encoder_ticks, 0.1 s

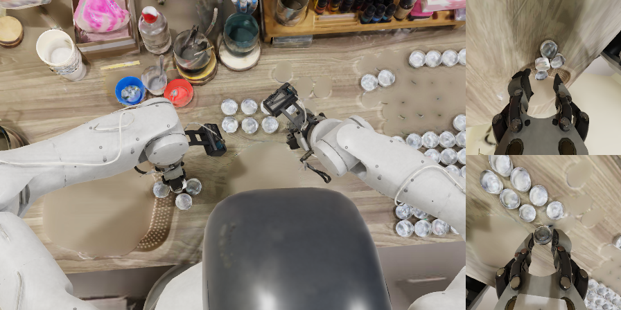R joints -37 -46 12 -101 -33 19 51, 404 -104 49, 34 28 -90, 64 -77 0, 36. L joints 10 -51 16 -98 10 -9 -69, 290 165 65, -23 0 -97, -91 -36 21, 42. Camera 139 39 1342, 16 0 -99, -1 -100 0
1625,1523,2183,896,1674,2265,2629,36,2161,1466,2235,935,2163,1944,1267,42

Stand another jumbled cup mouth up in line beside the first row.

1624,1512,2180,910,1672,2264,2624,34,2168,1457,2239,947,2167,1937,1274,42
